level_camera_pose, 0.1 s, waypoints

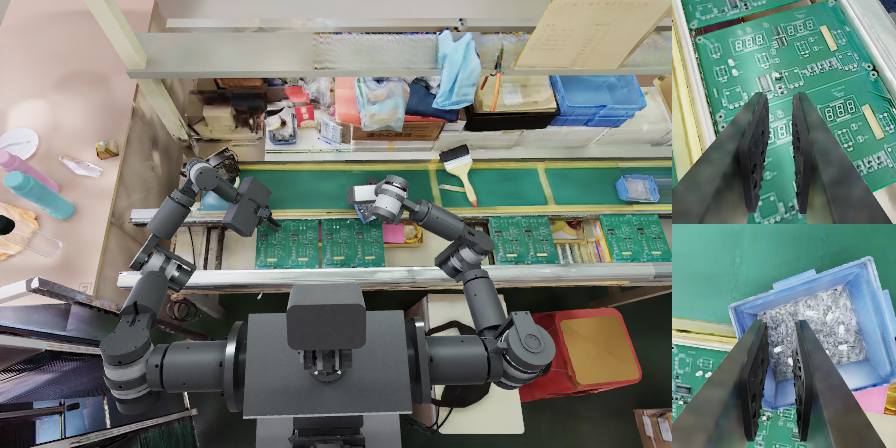R 117 1101 525, -15 94 31, 99 11 13, 12. L -171 1126 439, 59 78 -23, -33 -3 -94, 11. Camera 1302, 2 93 37, 100 -2 0
R529775381485594531599511513012 L457782360559578477467497406011

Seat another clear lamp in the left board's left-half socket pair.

R527786381484593534590499544012 L457782360559578477467497406010
